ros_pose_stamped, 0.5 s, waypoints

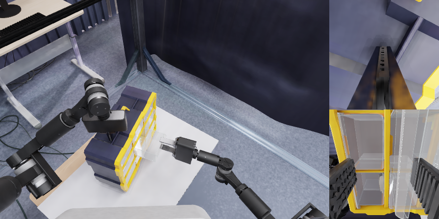R 523 -53 213, 37 93 0, 0 0 -100, 50. L 495 154 324, 1 -1 -100, 2 -100 1, 0. Camera 8 -25 1102, 62 -4 -78, -4 -100 2
right_pose: {position: {x: 0.5225, y: -0.0530, z: 0.2132}, orientation: {x: -0.696, y: 0.133, z: -0.133, w: 0.693}}
right_gripper: {position: 0.0503}
left_pose: {position: {x: 0.4949, y: 0.1544, z: 0.3245}, orientation: {x: 1.000, y: 0.012, z: 0.004, w: 0.005}}
left_gripper: {position: 0.0000}

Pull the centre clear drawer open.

right_pose: {position: {x: 0.5203, y: -0.0589, z: 0.2052}, orientation: {x: -0.697, y: 0.133, z: -0.133, w: 0.692}}
right_gripper: {position: 0.0495}
left_pose: {position: {x: 0.4950, y: 0.1549, z: 0.3249}, orientation: {x: 1.000, y: 0.009, z: 0.005, w: 0.003}}
